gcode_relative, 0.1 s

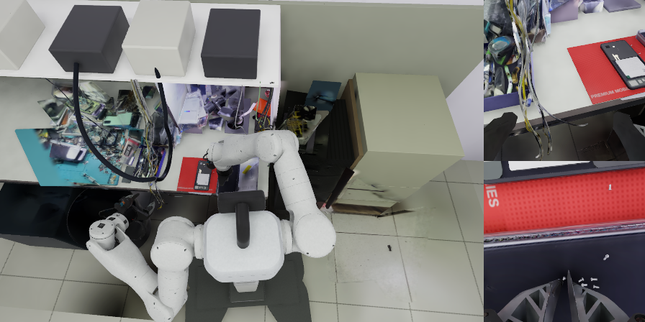R 385 72 29, 0 0 -100, 97 -26 0, 10. L 260 410 154, 76 -30 -58, -38 -92 -2, 82. Camera -175 -7 1257, 47 0 -88, -5 -100 -2

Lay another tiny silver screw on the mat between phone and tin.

T1 G91 G1 X-0.9 Y-0.1 Z1.1 A0.0 B0.0 C0.0 S9.0
